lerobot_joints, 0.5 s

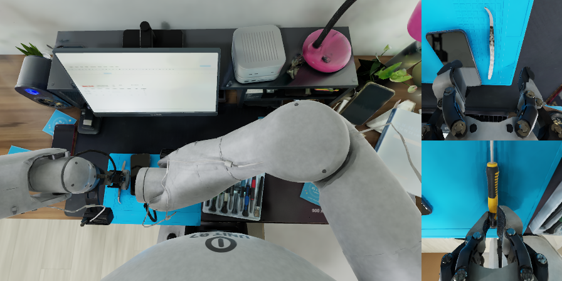R joints 4 -112 -42 -83 118 48 -19, 187 122 19, -4 0 -100, 0 -100 0, 10. L joints -25 -22 68 -123 153 -34 22, 223 327 49, 0 -3 -100, 0 100 -3, 80. Camera 185 9 757, 23 2 -97, 1 -100 -2
{"right_j1.pos": 4.0, "right_j2.pos": -112.3, "right_j3.pos": -41.7, "right_j4.pos": -83.3, "right_j5.pos": 118.5, "right_j6.pos": 48.4, "right_j7.pos": -18.7, "right_grip.pos": 9, "left_j1.pos": -25.3, "left_j2.pos": -21.7, "left_j3.pos": 67.6, "left_j4.pos": -122.9, "left_j5.pos": 153.2, "left_j6.pos": -34.4, "left_j7.pos": 22.0, "left_grip.pos": 66}

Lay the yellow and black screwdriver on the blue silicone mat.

{"right_j1.pos": 4.0, "right_j2.pos": -112.3, "right_j3.pos": -41.8, "right_j4.pos": -83.0, "right_j5.pos": 117.7, "right_j6.pos": 48.5, "right_j7.pos": -17.9, "right_grip.pos": 21, "left_j1.pos": -25.3, "left_j2.pos": -21.7, "left_j3.pos": 67.7, "left_j4.pos": -122.9, "left_j5.pos": 153.1, "left_j6.pos": -34.4, "left_j7.pos": 21.9, "left_grip.pos": 67}
